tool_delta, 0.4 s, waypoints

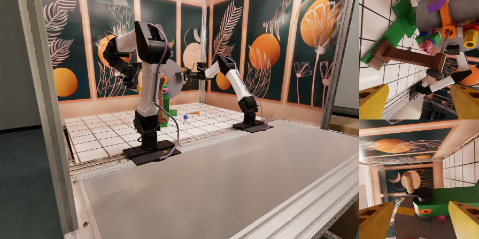R -4 73 1488, -97 1 -22, 2 100 -6, 70. L -188 72 1018, 49 49 72, 29 -87 39, 78. Camera 328, 0 26 96, 100 0 0

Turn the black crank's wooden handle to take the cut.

R483474478501497494501 L500500500500500500501
